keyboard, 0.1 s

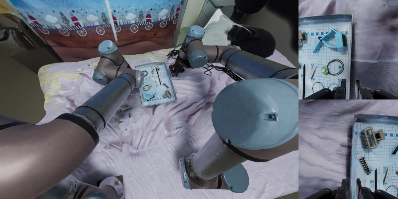R 182 651 486, -13 99 -5, -97 -14 -19, 19. L -101 654 430, 29 96 5, -94 30 -19, 19. Camera 785, 0 91 41, 100 0 0

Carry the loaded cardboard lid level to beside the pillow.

R> a1 f4 x1 L> d1 f4 x1
